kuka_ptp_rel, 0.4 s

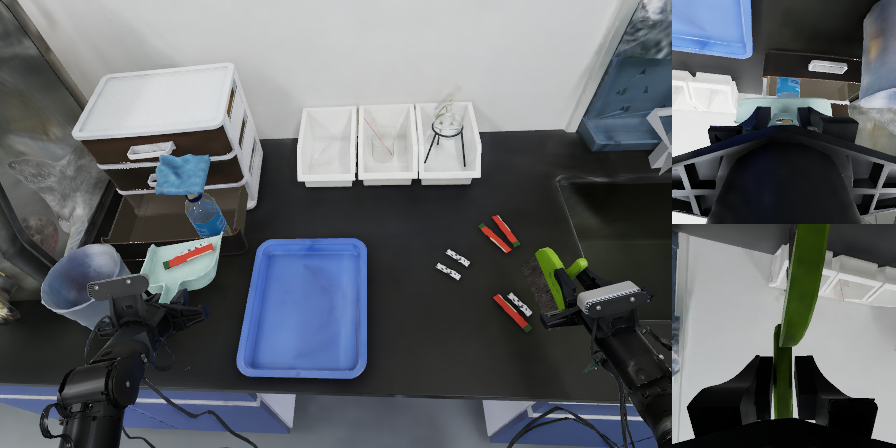R joints -28 76 -26 -59 -48 29, 350 -324 211, 96 22 -19, -25 95 -16, 16. L joints 12 49 -44 -4 37 1, 265 344 257, 79 14 -60, -20 98 -4, 26. Camera -8 -4 852, 58 11 -81, 7 -99 -9

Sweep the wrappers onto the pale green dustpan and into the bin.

R: PTP_REL {A1 -0.34, A2 1.19, A3 -0.25, A4 3.15, A5 0.16, A6 -2.06}
R: GRIP(10.2)
L: PTP_REL {A1 8.82, A2 0.48, A3 -4.18, A4 0.74, A5 5.29, A6 -0.15}
L: GRIP(0.0)
